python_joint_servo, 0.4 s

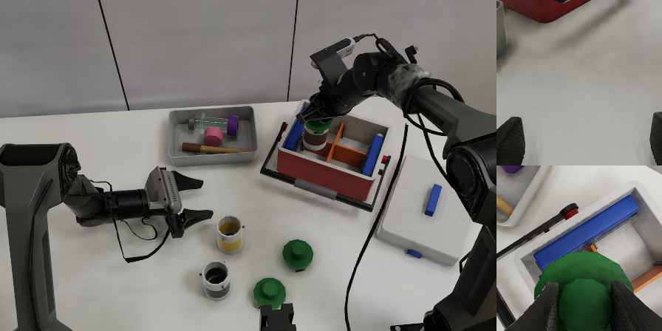R joints 15 102 -78 9 40 -20, 435 -175 190, 44 23 -87, 47 -88 1, 28. L joints -4 136 -54 77 -67 -12, 352 72 34, 19 -92 -34, -98 -21 0, 71. Camera -211 34 919, 58 -6 -81, -10 -99 0
right.servo_j([0.258, 1.784, -1.358, 0.156, 0.699, -0.347])
right.gripper.move(0.028)
left.servo_j([-0.075, 2.371, -0.939, 1.345, -1.171, -0.217])
left.gripper.move(0.071)

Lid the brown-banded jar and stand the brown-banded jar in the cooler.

right.servo_j([0.253, 1.831, -1.265, 0.195, 0.557, -0.394])
right.gripper.move(0.000)
left.gripper.move(0.072)
